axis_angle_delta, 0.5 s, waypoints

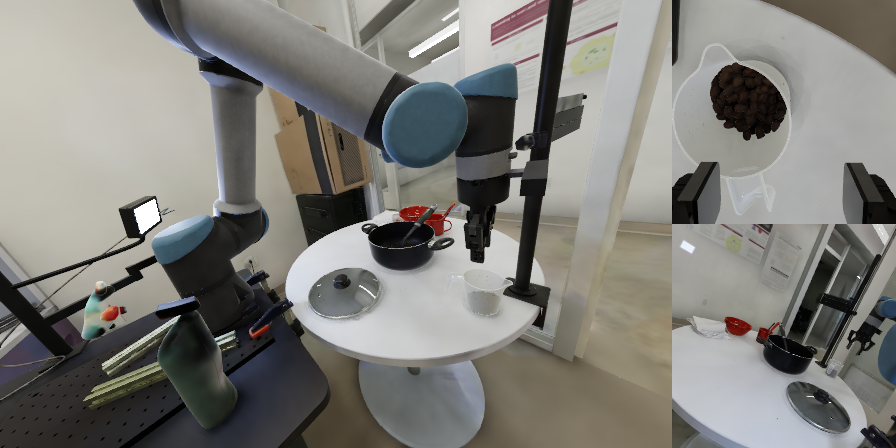R 461 -394 195, 10 2 -99, -99 -12 -10, 49. Camera 45 -520 430, 52 79 -32, 77 -60 -22

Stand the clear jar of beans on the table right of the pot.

done
